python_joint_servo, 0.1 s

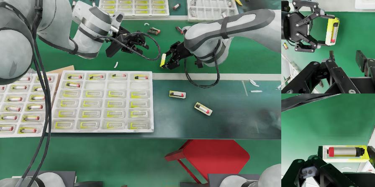R joints -32 49 48 -118 14 165 -90, 605 -111 35, 12 62 -78, -98 19 0, 75. L joints -18 38 -2 -100 -71 131 36, 624 -3 100, 1 -77 -64, 1 64 -77, 42. Camera 71 1 714, 45 1 -89, 2 -100 0
right.servo_j([-0.555, 0.864, 0.829, -2.058, 0.245, 2.884, -1.576])
right.gripper.move(0.075)
left.servo_j([-0.316, 0.664, -0.029, -1.744, -1.246, 2.289, 0.625])
left.gripper.move(0.042)

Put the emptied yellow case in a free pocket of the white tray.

right.servo_j([-0.616, 0.960, 0.886, -2.023, 0.244, 2.861, -1.664])
right.gripper.move(0.036)
left.servo_j([-0.311, 0.688, -0.037, -1.721, -1.257, 2.283, 0.627])
left.gripper.move(0.041)
